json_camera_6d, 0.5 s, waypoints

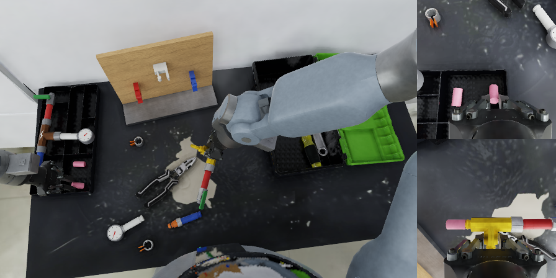R -5 33 883, -30 25 92, -26 91 -33, 24. L -392 135 924, 34 31 89, 3 94 -34, 15. Camera 940, 0 -34 -94
{"right": {"position": [-0.005, 0.033, 0.883], "rotation": [0.917, 0.343, 0.205, -0.264, 0.905, -0.333], "gripper": 0.024}, "left": {"position": [-0.392, 0.135, 0.924], "rotation": [0.940, -0.144, -0.309, 0.032, 0.940, -0.339], "gripper": 0.015}}

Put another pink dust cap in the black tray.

{"right": {"position": [-0.005, 0.033, 0.883], "rotation": [0.916, 0.344, 0.204, -0.266, 0.905, -0.333], "gripper": 0.000}, "left": {"position": [-0.393, 0.134, 0.924], "rotation": [0.940, -0.144, -0.308, 0.033, 0.941, -0.338], "gripper": 0.030}}
